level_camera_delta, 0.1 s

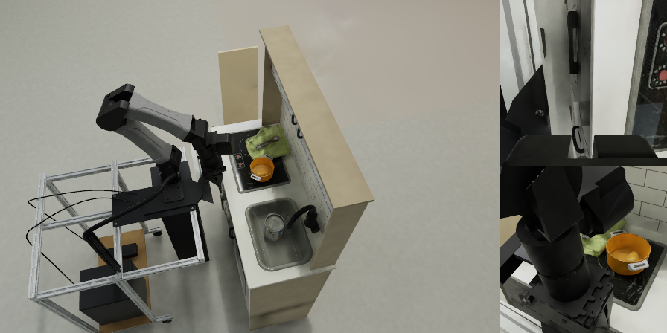R -101 1104 681, 17 99 2, 96 -17 23, 0. Camera 1135, 0 82 57, 100 0 0

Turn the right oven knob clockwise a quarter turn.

R488500503502500506500
